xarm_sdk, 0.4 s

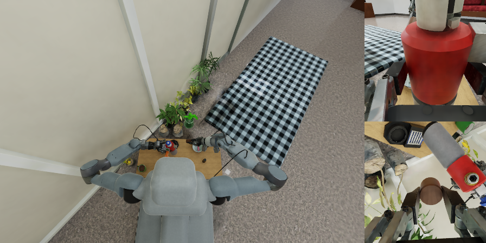R 363 -91 390, 16 79 -59, -73 50 47, 33. L 322 52 367, 1 -99 -11, -100 -2 2, 68. Camera -4 -20 1557, 42 -1 -91, 2 -100 2
right.set_servo_cartesian([362.8, -91.4, 390.3, 141.2, 41.1, -152.4])
right.set_gripper_position(273)
left.set_servo_cartesian([322.1, 51.6, 367.4, 167.9, -83.3, -77.1])
left.set_gripper_position(569)

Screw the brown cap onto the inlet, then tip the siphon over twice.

right.set_servo_cartesian([337.3, -50.6, 405.3, 158.1, 66.8, -124.6])
right.set_gripper_position(0)
left.set_servo_cartesian([322.0, 51.8, 367.2, 167.8, -83.3, -77.0])
left.set_gripper_position(224)
